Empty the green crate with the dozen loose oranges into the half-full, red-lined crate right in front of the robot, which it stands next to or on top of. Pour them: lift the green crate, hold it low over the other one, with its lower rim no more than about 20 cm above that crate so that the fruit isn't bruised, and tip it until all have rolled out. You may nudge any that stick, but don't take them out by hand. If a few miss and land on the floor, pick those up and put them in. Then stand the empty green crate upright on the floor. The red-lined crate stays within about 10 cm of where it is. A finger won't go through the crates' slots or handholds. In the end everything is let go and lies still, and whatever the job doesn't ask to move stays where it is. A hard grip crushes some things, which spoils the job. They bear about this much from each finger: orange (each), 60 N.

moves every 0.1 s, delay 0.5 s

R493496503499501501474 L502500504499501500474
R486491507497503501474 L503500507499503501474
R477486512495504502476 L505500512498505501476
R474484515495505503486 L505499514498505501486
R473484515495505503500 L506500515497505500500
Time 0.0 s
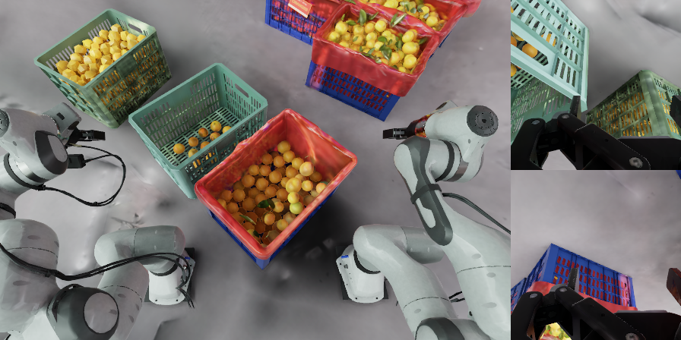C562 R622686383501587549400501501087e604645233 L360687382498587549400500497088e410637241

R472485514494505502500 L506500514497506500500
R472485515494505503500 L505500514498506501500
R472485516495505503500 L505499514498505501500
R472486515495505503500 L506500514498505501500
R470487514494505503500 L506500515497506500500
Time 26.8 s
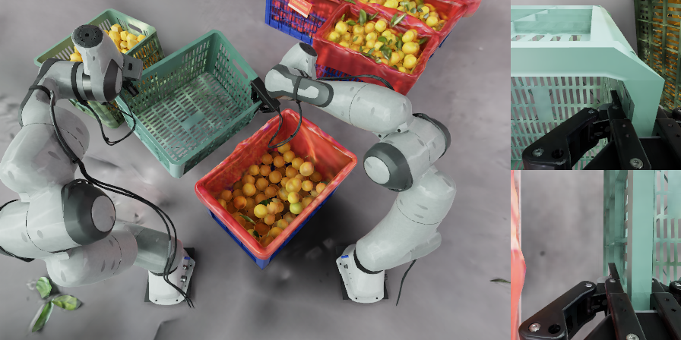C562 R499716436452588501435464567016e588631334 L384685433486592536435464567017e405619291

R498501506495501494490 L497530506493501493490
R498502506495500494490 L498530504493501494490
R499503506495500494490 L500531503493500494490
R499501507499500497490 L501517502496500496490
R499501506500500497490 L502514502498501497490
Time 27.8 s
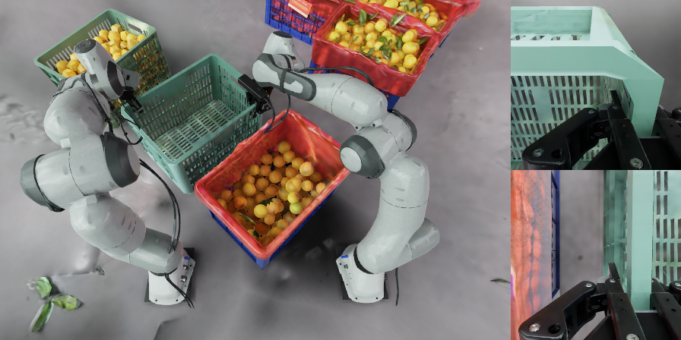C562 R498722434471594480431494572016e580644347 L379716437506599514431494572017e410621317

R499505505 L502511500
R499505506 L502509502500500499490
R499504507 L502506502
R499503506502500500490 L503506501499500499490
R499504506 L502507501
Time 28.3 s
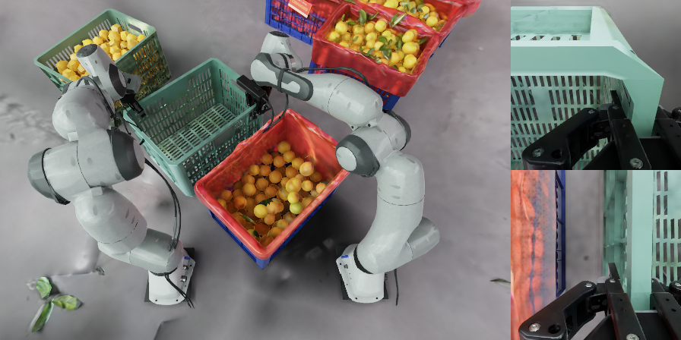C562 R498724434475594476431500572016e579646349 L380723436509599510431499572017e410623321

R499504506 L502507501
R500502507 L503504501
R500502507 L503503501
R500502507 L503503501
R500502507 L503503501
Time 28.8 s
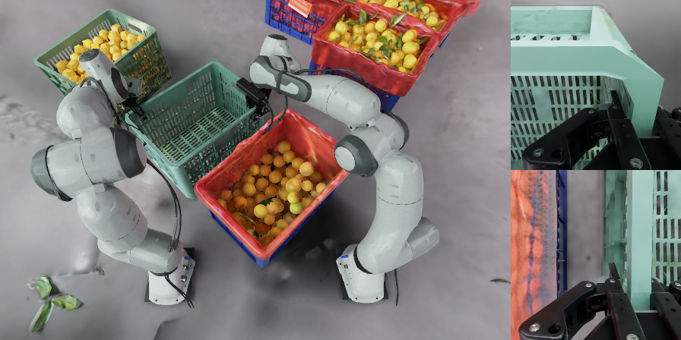C562 R498727433475594475431502572016e578647350 L380727436511599509431501572017e411623323

R500502507 L503503501
R500501506 L503502500
R500499504 L503501498
R499499503 L502500498
R499499502 L502499498
R498499501 L501499498
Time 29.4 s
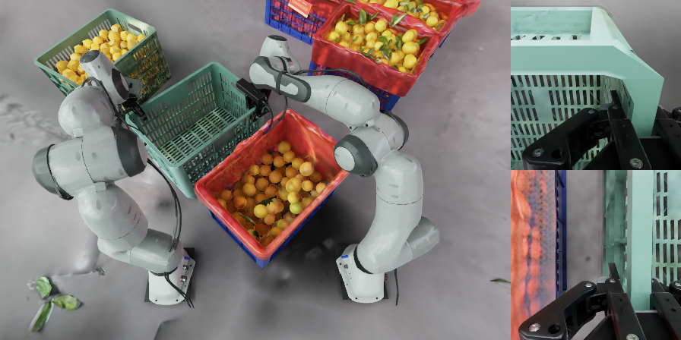C562 R498728434475594475431501572016e578647350 L379728437510599510431500572017e411624324

R499498501 L501499499
R499498501500500499537 L501499499500501500538
R499498500500500499537 L502499499500501500537
R499499500499500500537 L501499499500500500537
R502504494497499499528 L498498505502499500529
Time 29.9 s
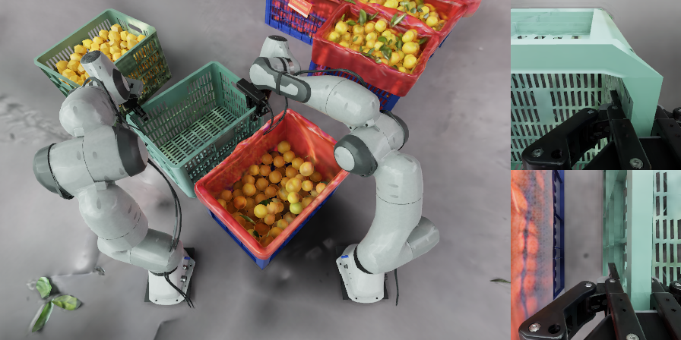C562 R499728435475594477431500572016e578647350 L380729436511599509431501572018e411624324

R502494496498499499520 L498492504501500501519
R500481497499499500511 L499483503501500500510
R501470498 L499470502
R502468498 L498466500
R501467498 L498466501
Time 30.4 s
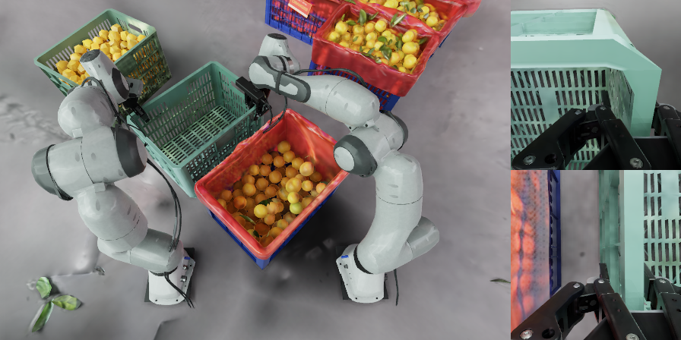C562 R498728436475594477431500573042e578647350 L381728435512599508431502572045e411623322

R501467497 L499467501
R502468495502500501500 L500468499503500502500
R504468493504500502500 L501467496506500502500
R508471486506500505500 L503471489510500502500
R511475483508500506500 L502476485512500502500
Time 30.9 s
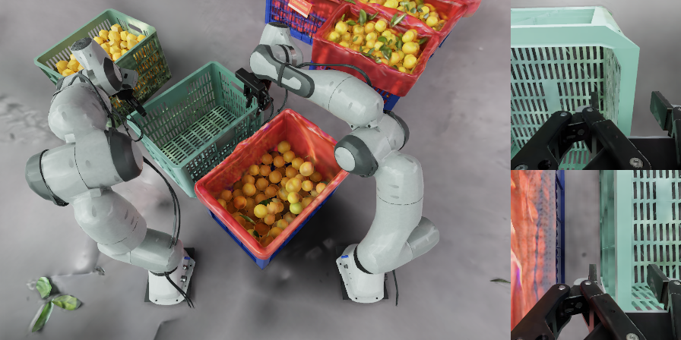C562 R498713436475594477431499572054e579645348 L380713436512599509431502572055e409622317

R509490488505500504500 L502489490507500502500
R503501493 L501499498
R498506501 L499504506
R500503501 L500501505
R500498498 L499498502
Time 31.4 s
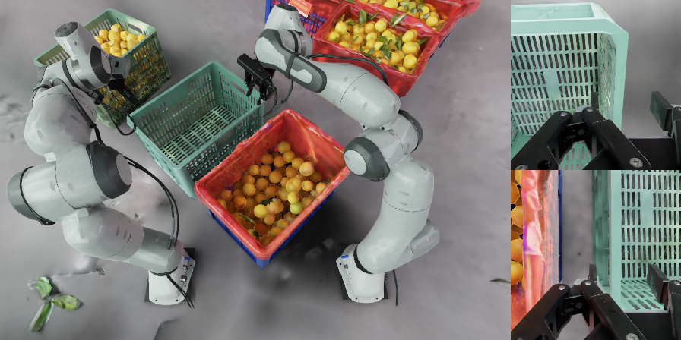C562 R501695433468594487432487572054e582638342 L381696432509597520431491572055e407619307

R501500497
L500501502
L501501502
hold
hold
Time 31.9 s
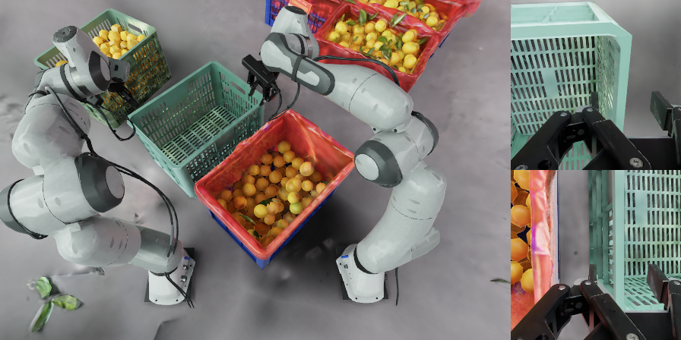C562 R501695431468594488432486571054e585633337 L381696431508597521431490572055e405619301

hold
hold
hold
hold
hold
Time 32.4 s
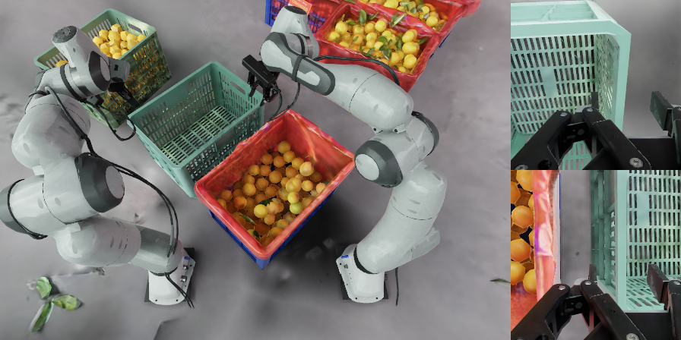C562 R501696431468594487431486572054e585633337 L381696431508597522431489572055e405619301

hold
hold
hold
hold
hold
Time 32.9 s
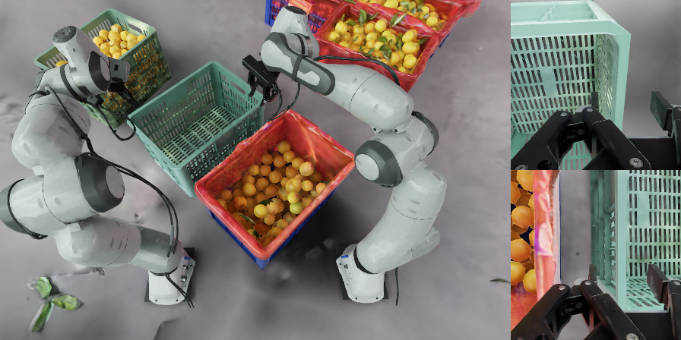C562 R501696431468594487431486571054e585633337 L381696431508597522431489572055e405619301

hold
hold
hold
hold
hold
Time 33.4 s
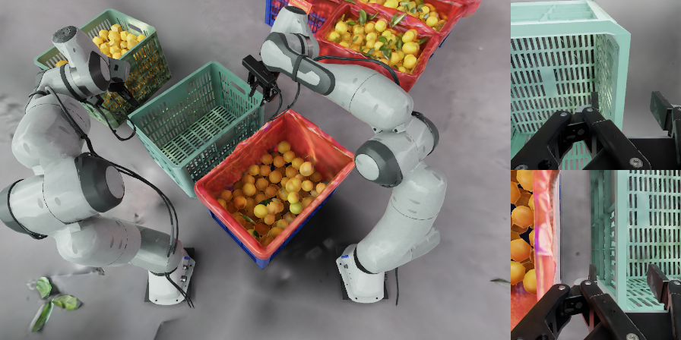C562 R501696431468594487431486571054e585633337 L381696431508597522431489572055e405619301

done
